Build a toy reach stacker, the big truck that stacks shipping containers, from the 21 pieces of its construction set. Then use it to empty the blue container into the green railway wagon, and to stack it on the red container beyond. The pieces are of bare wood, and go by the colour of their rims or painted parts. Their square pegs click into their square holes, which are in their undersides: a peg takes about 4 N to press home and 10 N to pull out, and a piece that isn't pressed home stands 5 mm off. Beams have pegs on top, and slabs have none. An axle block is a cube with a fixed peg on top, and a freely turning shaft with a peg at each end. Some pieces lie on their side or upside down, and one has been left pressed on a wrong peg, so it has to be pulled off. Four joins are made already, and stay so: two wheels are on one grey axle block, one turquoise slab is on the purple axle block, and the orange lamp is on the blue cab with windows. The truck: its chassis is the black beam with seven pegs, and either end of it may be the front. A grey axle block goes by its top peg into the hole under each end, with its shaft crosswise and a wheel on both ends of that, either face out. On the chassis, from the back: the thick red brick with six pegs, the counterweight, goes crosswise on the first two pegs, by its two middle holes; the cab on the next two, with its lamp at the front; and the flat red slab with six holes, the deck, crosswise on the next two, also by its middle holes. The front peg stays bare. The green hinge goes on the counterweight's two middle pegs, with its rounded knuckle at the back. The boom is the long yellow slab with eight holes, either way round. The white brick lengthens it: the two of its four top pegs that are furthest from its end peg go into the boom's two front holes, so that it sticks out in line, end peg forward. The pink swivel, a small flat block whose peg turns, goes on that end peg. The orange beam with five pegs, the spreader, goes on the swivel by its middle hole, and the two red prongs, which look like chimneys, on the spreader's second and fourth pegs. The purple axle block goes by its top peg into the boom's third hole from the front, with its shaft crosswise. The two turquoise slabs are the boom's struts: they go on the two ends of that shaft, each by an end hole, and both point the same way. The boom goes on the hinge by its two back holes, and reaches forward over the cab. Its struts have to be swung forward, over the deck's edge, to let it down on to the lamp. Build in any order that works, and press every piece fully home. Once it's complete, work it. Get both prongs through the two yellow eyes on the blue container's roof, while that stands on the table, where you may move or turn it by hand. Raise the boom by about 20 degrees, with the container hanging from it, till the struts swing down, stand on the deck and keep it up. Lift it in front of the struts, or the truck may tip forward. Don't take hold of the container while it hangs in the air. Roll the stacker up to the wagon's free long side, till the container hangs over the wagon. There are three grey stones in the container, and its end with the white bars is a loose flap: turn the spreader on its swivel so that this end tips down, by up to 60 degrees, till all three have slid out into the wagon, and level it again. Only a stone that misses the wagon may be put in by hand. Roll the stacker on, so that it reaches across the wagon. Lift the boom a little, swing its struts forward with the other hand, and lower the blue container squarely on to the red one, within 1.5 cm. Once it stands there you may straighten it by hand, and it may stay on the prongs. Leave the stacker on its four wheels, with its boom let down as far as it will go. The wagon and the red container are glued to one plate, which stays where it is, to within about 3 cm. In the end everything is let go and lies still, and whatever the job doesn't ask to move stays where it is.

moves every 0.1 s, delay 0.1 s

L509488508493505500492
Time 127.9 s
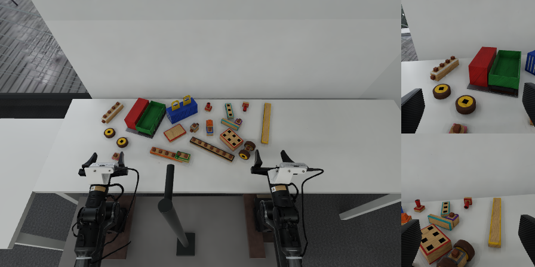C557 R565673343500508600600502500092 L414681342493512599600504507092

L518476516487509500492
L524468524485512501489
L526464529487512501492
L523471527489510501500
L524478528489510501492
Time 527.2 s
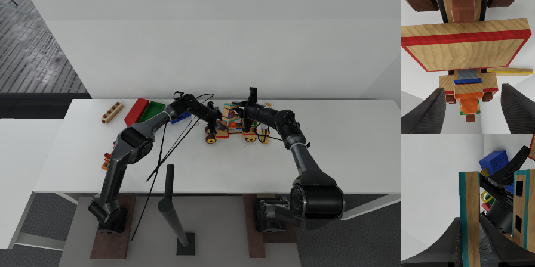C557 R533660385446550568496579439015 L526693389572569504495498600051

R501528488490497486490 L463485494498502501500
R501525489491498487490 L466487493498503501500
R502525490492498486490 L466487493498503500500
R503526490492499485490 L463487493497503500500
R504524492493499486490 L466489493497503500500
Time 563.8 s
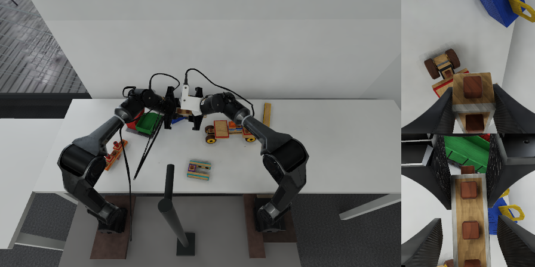C557 R486671386447574542504453588052 L483672386546581536506456590031

R497503504
R498501504501500501460
R498501503501500501460
R498501503501500501463
R498501503501500501470
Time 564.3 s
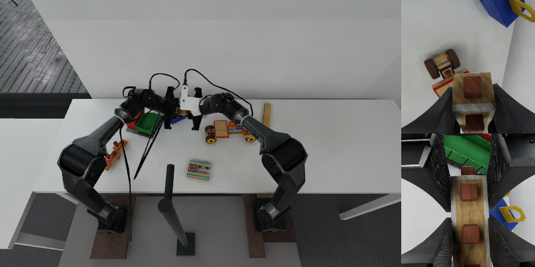C557 R486672386447574542504453588031 L483672386546581537506456590031

R498501503501500501470
R499501502500500501471
hold
L501500498
L502500498
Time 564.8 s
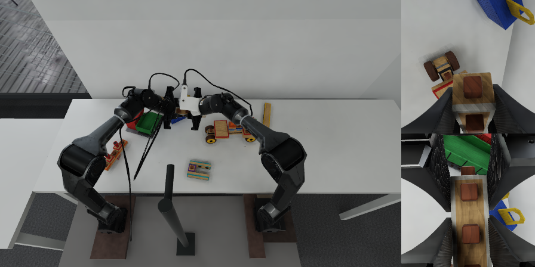C557 R485672387446573542504453588031 L482672387545581537506456589031

L502499499
L502499499
L502499499
L502499499
L502499499
L502499499
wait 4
L501499499500501500521
L501499499500501500521
L501500499500500500517
L496503501
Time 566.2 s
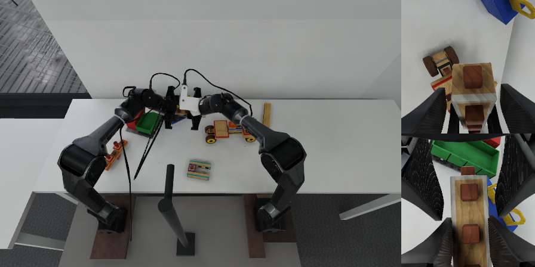C557 R485672387446573542504453588031 L484671386548580536506456590051

L494503502
L494503502
L494503501
L491496498
L488490495
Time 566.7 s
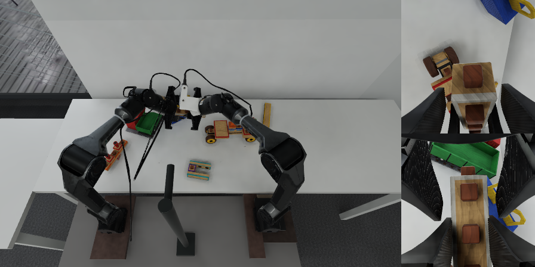C557 R485672387446573542504453588031 L483671386546581537507456589051

L484479489
L482470485
L476480488501506505500
L471495493503512510500
L467508497504518514500
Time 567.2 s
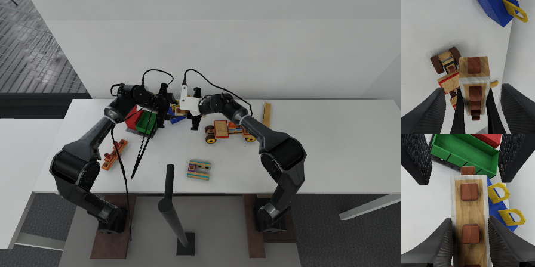C557 R485672387446573542504453588031 L475665382544583535512456589051

L467512498504520515500
L467514496503520515500
L467516495502520515500
L467518495502521515500
L466518495502521515500
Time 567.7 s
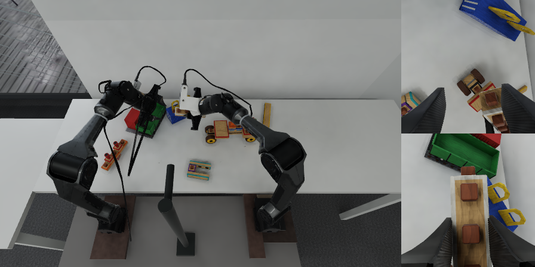C557 R485672387446573542504453588031 L461669382536588530544456578051

L466519495502521516500
L466519495502521516500
L466521494501521516500
L466521493500521516500
L465522492499521516500
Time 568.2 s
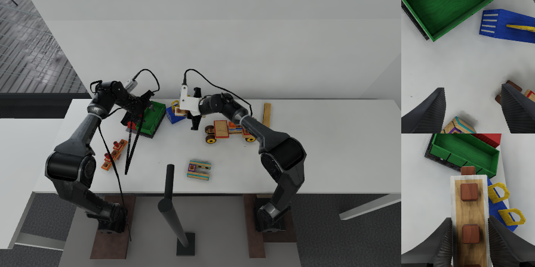C557 R485672387446573542504453588031 L446675381525593527571463560051

L465523491499521515500
L465525490498522515500
L465527489497522515500
L465527488497522514500
L464528488496522514500
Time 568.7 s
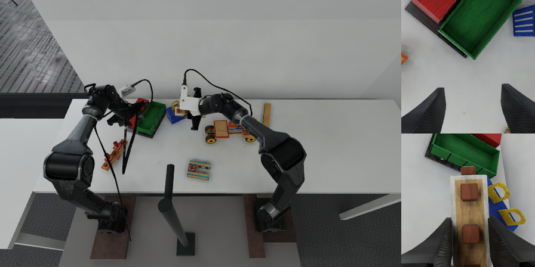C557 R485672387446573542504453588031 L432683378514597522591479535051

L465528486495522513500
L466528485494523512500
L467529482493523511500
L468530480492524510500
L469530477491524509505
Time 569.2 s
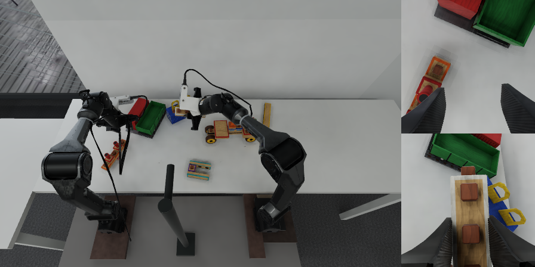C557 R485672387446573542504453588031 L418692372505599515600494506051

L471529476490524508505
L480522482492516506500
L483520482492515504500
L484520481491514504500
L484521480490515504500
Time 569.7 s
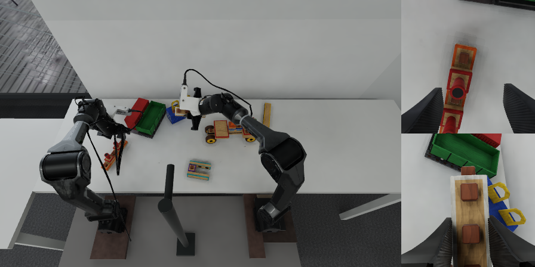C557 R485672387446573542504453588031 L409698367500600509598501481056

L488517483492511503500
L489516484492509502500
L491515484492508501500
L491514484492508501500
L492514485492508501500
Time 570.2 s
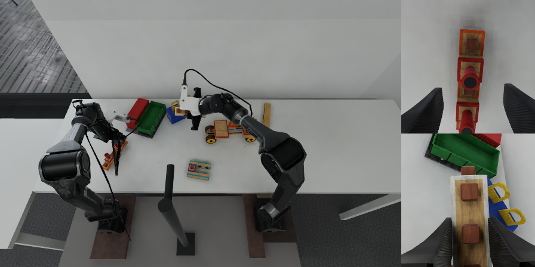C557 R485672387446573542504453588031 L405701363499600506595503469056

L492514485492507501500
L493514485492506501500
L493514484492506501500
L494513485492505501500
L496511487492504500500
